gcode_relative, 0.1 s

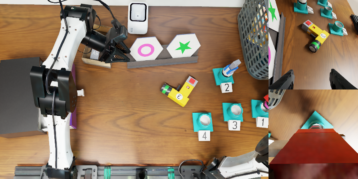R 257 -502 185, 10 -13 -99, -82 -57 -1, 76. L 401 50 188, -20 -85 -48, -95 5 30, 42. Camera 26 34 900, 33 -2 -94, 0 -100 2

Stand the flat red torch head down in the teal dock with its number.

T1 G91 G1 X-0.5 Y0.3 Z-2.7 A0.0 B0.0 C0.0 S34.2
T2 G91 G1 X0.0 Y0.0 Z0.0 A0.0 B0.0 C0.0 S41.9
